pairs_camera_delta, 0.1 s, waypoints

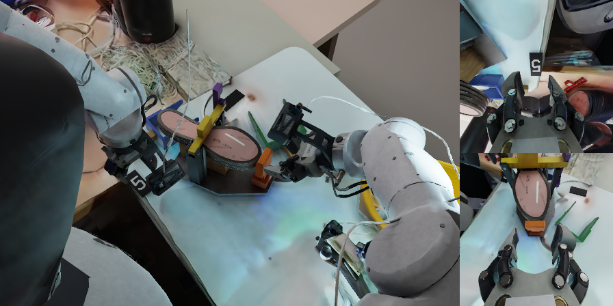R 88 7 973, -71 2 70, 45 -75 48, 67. L -192 38 1029, 1 53 85, -73 59 -36, 49. Camera 986, 0 -54 -84

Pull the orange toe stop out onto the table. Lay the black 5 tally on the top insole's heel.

R: position x=-6 y=+10 z=+21 rotation rx=-0.1 ry=-0.2 rz=+0.1 grip=+1 | L: position x=+2 y=+14 z=+20 rotation rx=-0.3 ry=-0.8 rz=-1.2 grip=+1
